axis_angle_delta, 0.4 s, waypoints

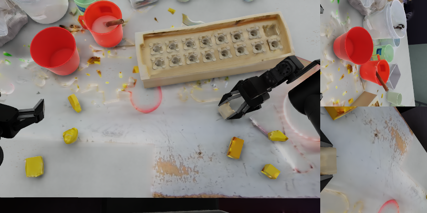R 367 -206 37, -34 60 -72, 86 51 2, 39. L 363 334 207, 80 -19 -57, -25 -97 -4, 107. Camera 155 -5 857, 26 1 -97, 0 -100 -1

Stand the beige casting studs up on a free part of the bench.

right position: -0.9 3.1 1.2; rotation: -0.26 -0.79 0.56 16.1; gripper: 3.2
